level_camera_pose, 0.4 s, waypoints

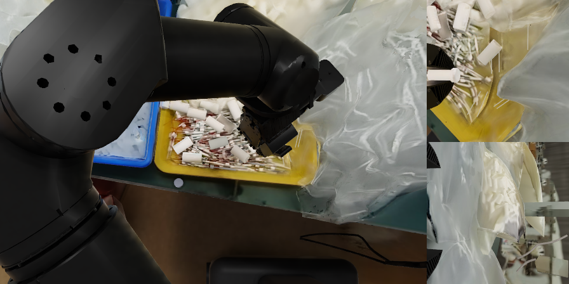R 682 535 175, -35 27 90, 93 1 36, 94. L 94 716 162, 0 100 0, 61 0 -80, 12. Camera 780, 1 97 22, 100 -1 0
R671634294465527590593501536094 L523679290500600500561500420012

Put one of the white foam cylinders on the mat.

L524680274500600499586500449009
